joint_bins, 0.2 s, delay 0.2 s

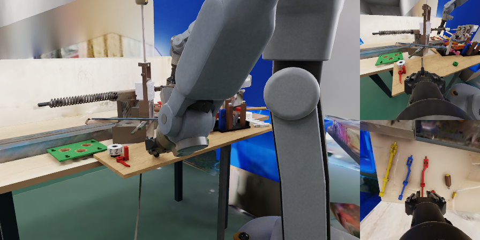R joints 25 53 -96 55 -39 33 -24, 647 -375 54, 28 -7 -96, 23 97 0, 27. L joints 84 -14 5 -94 -47 -27 13, 323 301 28, 61 -59 -53, -70 -72 0, 15. Camera -71 926 307, 44 -86 -25, -89 -45 0

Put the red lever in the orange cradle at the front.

128 128 128 128 128 128 128 68 140 159 132 104 104 117 119 0
